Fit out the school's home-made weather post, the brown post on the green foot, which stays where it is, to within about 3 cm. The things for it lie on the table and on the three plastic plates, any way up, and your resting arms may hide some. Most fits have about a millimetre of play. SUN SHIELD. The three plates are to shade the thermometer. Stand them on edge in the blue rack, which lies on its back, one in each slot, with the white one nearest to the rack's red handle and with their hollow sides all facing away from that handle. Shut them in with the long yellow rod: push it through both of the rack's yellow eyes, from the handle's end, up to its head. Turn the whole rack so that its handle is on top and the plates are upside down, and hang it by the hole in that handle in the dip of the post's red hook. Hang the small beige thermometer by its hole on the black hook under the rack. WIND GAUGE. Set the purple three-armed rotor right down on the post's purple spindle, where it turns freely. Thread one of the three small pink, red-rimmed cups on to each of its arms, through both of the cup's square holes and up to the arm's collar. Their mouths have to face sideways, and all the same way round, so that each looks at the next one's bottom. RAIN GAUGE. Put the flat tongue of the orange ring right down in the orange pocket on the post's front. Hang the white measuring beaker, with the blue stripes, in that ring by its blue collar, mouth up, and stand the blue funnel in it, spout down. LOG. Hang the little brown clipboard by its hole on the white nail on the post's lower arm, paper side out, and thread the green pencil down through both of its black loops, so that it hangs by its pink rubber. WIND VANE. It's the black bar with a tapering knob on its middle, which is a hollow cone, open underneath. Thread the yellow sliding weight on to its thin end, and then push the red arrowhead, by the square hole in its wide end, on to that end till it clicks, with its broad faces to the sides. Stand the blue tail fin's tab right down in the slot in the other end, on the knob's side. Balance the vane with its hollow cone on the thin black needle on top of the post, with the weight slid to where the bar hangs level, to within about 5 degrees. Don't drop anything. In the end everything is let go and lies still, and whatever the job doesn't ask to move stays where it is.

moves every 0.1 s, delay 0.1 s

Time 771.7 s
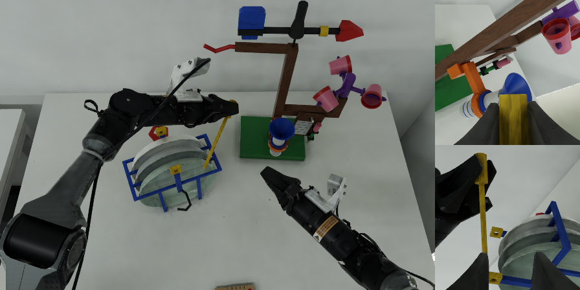C560 R523671331436511576528595510027 L509664366586540530550426455016

R512503497503504490508 L477493529499488498490
R515504496504505488508 L473497529495487498490
R514504497503505489500 L475497526494488498490
R516505496503505487508 L470501527492486499490
R519505495504506485508 L468503526490484499490
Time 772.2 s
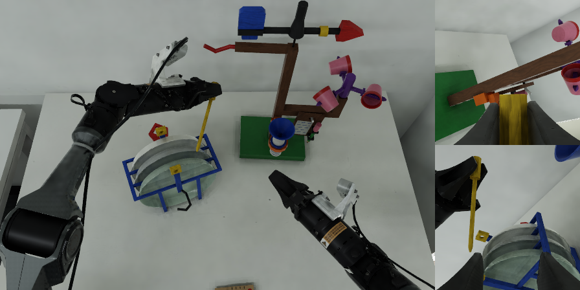C560 R528671329442514580541590514035 L501664377583539541553422467016

R522506492505506482513 L464504527488482499490
R523507492505506481509 L462504528488480499490
R524508491504506481513 L462504527488479499490
R524508491503506481509 L463504526489479499490
R525509490503506481514 L463504526490479498490
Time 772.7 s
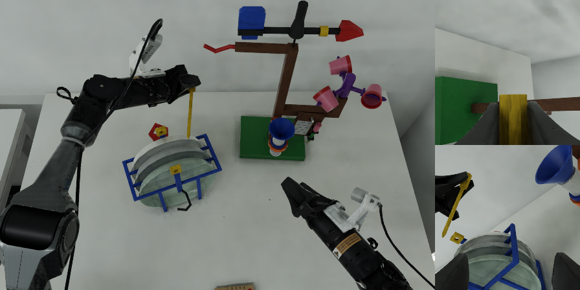C560 R536671325451519585560578518055 L489668386573546550555417496016

R525509490502506480510 L462503526490478497490
R526510489502506480515 L462502526491477497490
R526510489501506480511 L461501526492477496490
R527511488500506480515 L460501526494477495490
R527511488500506480510 L459501526494477495490
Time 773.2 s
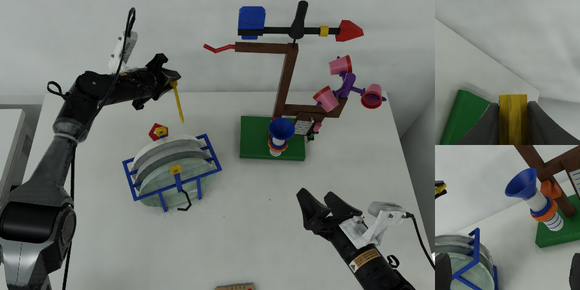C560 R546672320463524590578560517078 L477673393562553557548416526016

R526512487499506480508 L455502527496477497490
R525512487498505481500 L452503527498478499490
R519511490497504485500 L458500523501482501490
R521512489497505484500 L463498519506489509490
R524511487497505482500 L467496515509496518490
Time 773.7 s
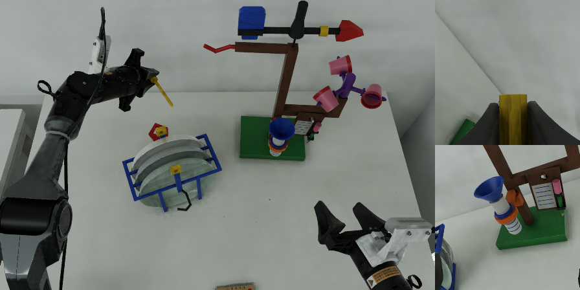C560 R556672314474527593590542513087 L464679400551557564535418546016

R527513485497506478500 L479489508512503523490
R528513484497506477500 L488483502513507525490
R520512490496505482500 L493481501511506519490
R519511491495505485500 L493480502511505518490
R518510491495505486500 L492480503512505517490
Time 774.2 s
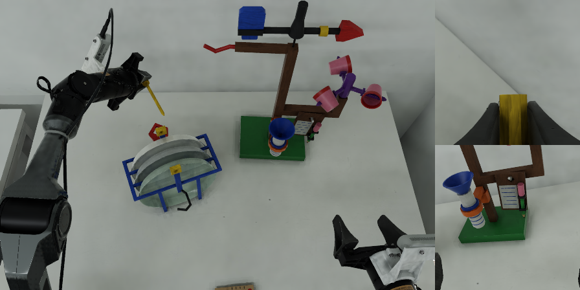C560 R565673308486529594597523507087 L460681400543564564554425538016

R517509492495505488500 L491480504512504516490
R515508493496504487500 L490482505511503514490
R513508494496504487500 L491484504510501511490
R512507494496503486500 L491486504510500510490
R509508496496503488500 L492485504509500509490
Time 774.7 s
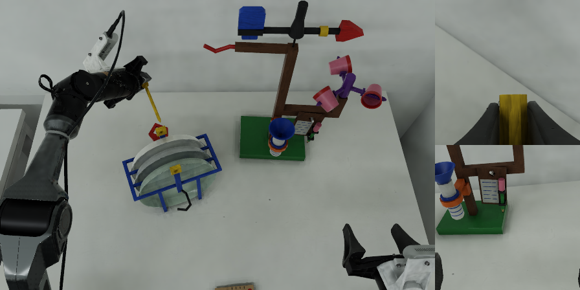C560 R570674304493531595599511504087 L459681398541566563565430530016

R508507497496503491500 L493485505509498507490
R509506498496504492500 L493485504509497506490
R509506498496505492500 L494485502508497505490
R509506498496504492500 L495485502508497505490
R506506499496503494500 L494484504509497505490
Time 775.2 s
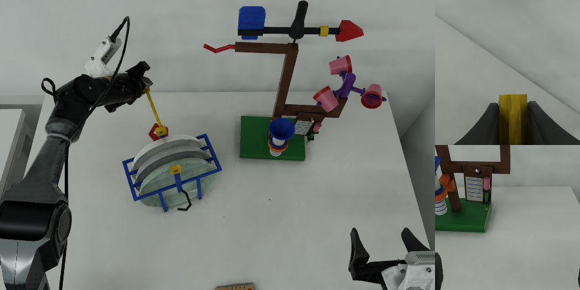C560 R574674302499531595600502500087 L460683396540567562567432530016

R503506500495502497500 L493482507509497504490
R501507501495501498500 L492482509509497504490
R500507502495501498500 L491482509509497504490
R500506502495501498500 L491482509509497504490
R500506502495501499500 L492482509509497504490
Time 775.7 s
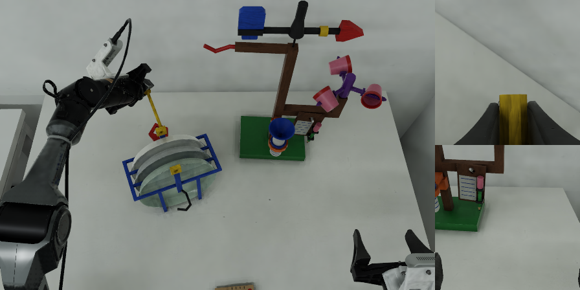C560 R574674301502531595600498499087 L460683395540567563567432529016

R500505502496500500500 L493484508507498504490
R500503502 L495490505505499503490
L497495503503499502490
L498496502
L499498501
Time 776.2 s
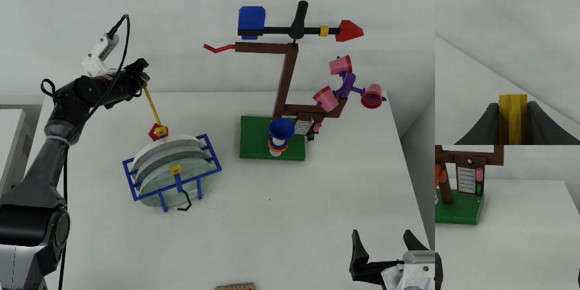C560 R574675302502534594600498499087 L459679398537563568569432526016

hold
hold
hold
hold
hold
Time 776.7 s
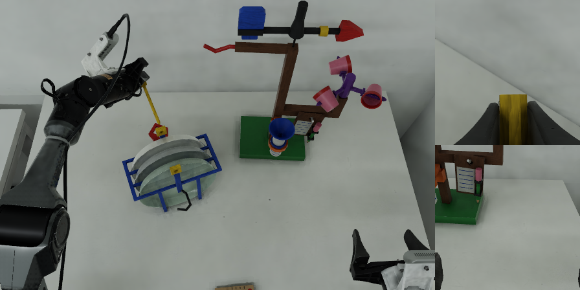C560 R575675302502534594600498498087 L458678398536563569569432526016

hold
hold
hold
hold
hold
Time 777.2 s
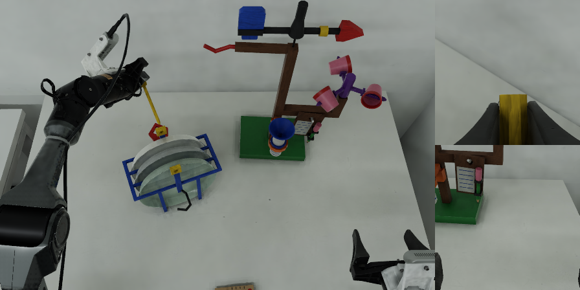C560 R575675302502534594600498498087 L458678398536563569569432526016

L502501497499501500490
L503502494499502500490
L504502493499503500490
L503501494
L503500496
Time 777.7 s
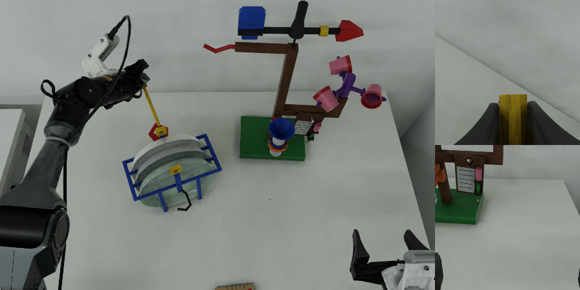C560 R575675302502534594600498498087 L459679397536564568570433525016

L502500497
L502500497
L502501497
L502501498
hold
